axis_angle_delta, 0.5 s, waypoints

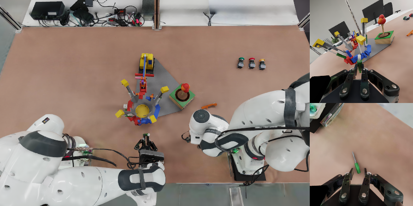R 61 -218 21, -14 -10 -98, -62 78 1, 37. L 51 75 117, 92 5 -40, -12 -91 -39, 14. Camera -83 20 1058, 34 0 -94, 0 -100 0

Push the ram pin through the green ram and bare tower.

right position: 0.2 0.0 0.1; rotation: -0.36 0.89 -0.27 0.1; gripper: 3.8
left gripper: 0.0
